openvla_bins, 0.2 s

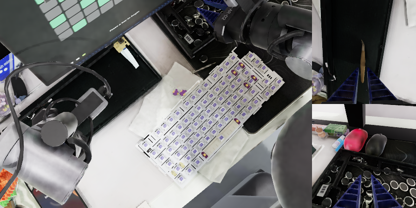R 105 -216 903, -69 -40 61, 60 -78 16, 23. L -176 53 841, -1 -12 99, 71 70 9, 20. Camera 861, 0 -21 -98

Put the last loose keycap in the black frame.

130 144 112 126 130 127 54 139 130 114 136 136 123 49
